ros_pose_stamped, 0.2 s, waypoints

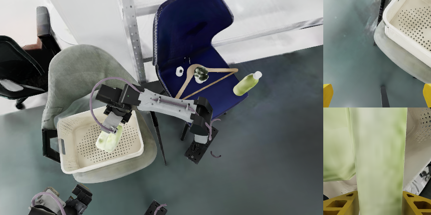R 373 -60 209, 29 30 -91, 92 18 35, 38. L 272 269 299, 45 -2 -89, -2 -100 0, 94. Camera 72 18 1046, 18 -26 -95, -81 -58 0
right_pose: {position: {x: 0.3725, y: -0.0601, z: 0.2085}, orientation: {x: 0.603, y: 0.768, z: 0.213, w: 0.022}}
right_gripper: {position: 0.0382}
left_pose: {position: {x: 0.2716, y: 0.2691, z: 0.2989}, orientation: {x: 0.972, y: -0.012, z: 0.234, w: 0.005}}
left_gripper: {position: 0.0940}

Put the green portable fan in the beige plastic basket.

right_pose: {position: {x: 0.3744, y: -0.0570, z: 0.1737}, orientation: {x: 0.580, y: 0.801, z: 0.150, w: 0.005}}
right_gripper: {position: 0.0000}
left_pose: {position: {x: 0.2716, y: 0.2691, z: 0.2990}, orientation: {x: 0.972, y: -0.012, z: 0.234, w: 0.005}}
